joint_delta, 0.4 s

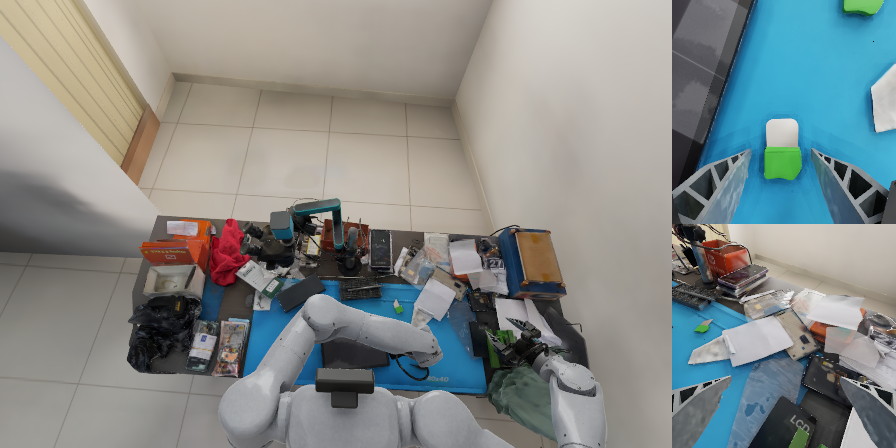R joints -5 32 -26 -92 61 -11 50, 264 -494 162, 72 41 -56, 51 -86 3, 82. L joints 25 -113 17 -74 -160 -41 80, 212 -216 12, 12 7 -99, 47 -88 0, 46. Camera 25 17 1273, 47 1 -88, 3 -100 0

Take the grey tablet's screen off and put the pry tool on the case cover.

L500501500499500500500494
